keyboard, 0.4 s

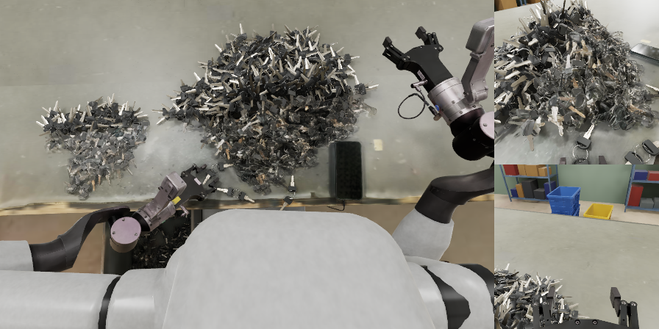R 337 552 356, -31 26 92, 95 2 32, 71. L -108 767 88, 63 53 57, 68 0 -73, 44. Camera 788, 0 99 15, 100 0 0

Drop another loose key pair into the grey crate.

L> d4 f9 w5 e1 x39
